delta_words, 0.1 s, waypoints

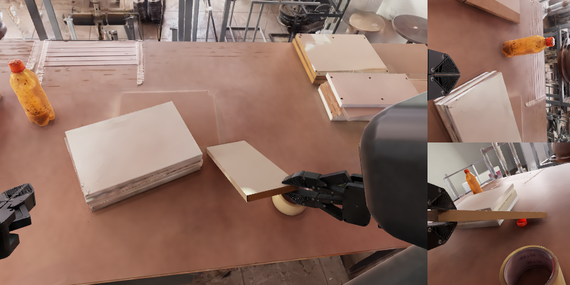R 224 557 316, -80 44 41, 17 82 -55, 16. L -285 537 260, -6 61 79, 100 0 8, 0. Camera 728, 9 80 60, 99 -11 0

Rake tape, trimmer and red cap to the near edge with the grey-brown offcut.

R right 7 up 1 near 96 tipnear 3 cw 5 tipright 1 close 16 L right 0 tipnear 1
